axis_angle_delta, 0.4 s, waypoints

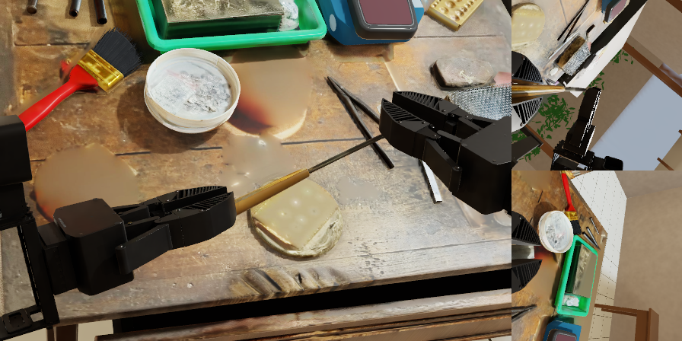R 651 -94 193, 57 73 -38, 78 -63 -4, 14. L 516 47 146, 61 -79 3, -62 -46 64, 14. Camera 129 51 730, 60 -4 -80, 21 -96 20

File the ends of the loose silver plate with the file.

right position: 0.0 0.0 0.0; rotation: 0.69 -0.67 0.29 0.1; gripper: 0.8
left position: -1.2 1.1 -0.4; gripper: 0.0
